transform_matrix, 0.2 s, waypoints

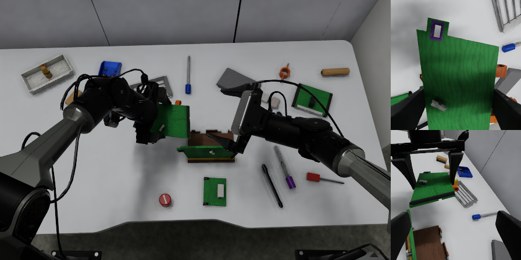R 329 -51 209, 43 81 -40, 90 -33 29, 99. L 351 88 140, 20 -39 -90, 94 -18 28, 80. Camera 9 2 853, 40 0 -92, -1 -100 -1
right matrix: -0.104 0.898 0.427 0.329 0.484 -0.329 0.811 -0.051 0.869 0.291 -0.401 0.209; gripper: 0.099
left matrix: 0.269 0.943 0.196 0.351 0.902 -0.176 -0.394 0.088 -0.337 0.283 -0.898 0.140; gripper: 0.080

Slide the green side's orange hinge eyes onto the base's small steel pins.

right matrix: -0.162 0.918 0.363 0.312 0.478 -0.249 0.842 -0.042 0.863 0.310 -0.398 0.210; gripper: 0.100
left matrix: 0.306 0.927 0.216 0.341 0.876 -0.185 -0.446 0.068 -0.373 0.325 -0.869 0.165; gripper: 0.039
